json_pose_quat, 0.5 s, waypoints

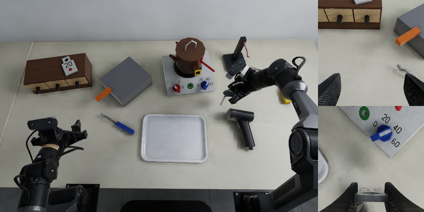R 403 -228 126, 21 43 -88, 81 -58 -9, 32. L 222 341 179, 78 14 -61, 18 -98 0, 75. Camera 0 -1 855, 41 5 -91, 5 -100 -3
{"right": {"position": [0.403, -0.228, 0.126], "rotation": [0.148, -0.867, -0.434, -0.196], "gripper": 0.032}, "left": {"position": [0.222, 0.341, 0.179], "rotation": [0.038, -0.894, -0.082, -0.439], "gripper": 0.075}}

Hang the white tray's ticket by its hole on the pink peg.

{"right": {"position": [0.509, -0.319, 0.148], "rotation": [0.034, -0.960, -0.104, -0.259], "gripper": 0.030}, "left": {"rotation": [0.039, -0.894, -0.082, -0.439], "gripper": 0.076}}
